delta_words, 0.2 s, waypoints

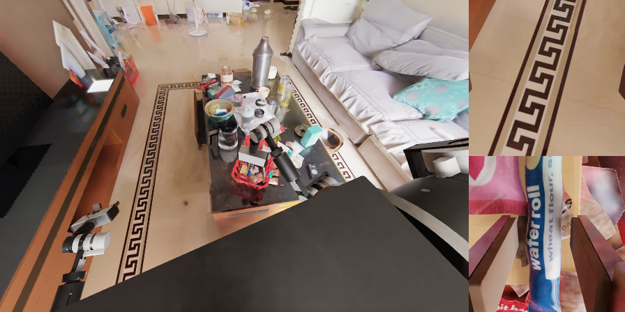R 99 758 459, 4 99 11, 94 0 -33, 25. L -643 831 261, -29 69 66, 92 -1 40, 74. Base. Head -23 54. Camera 864, 1 82 57, 100 -1 0

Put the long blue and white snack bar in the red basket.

R right 0 tipaway 0 open 8 L right 0 tipaway 0 B500500500 E500500
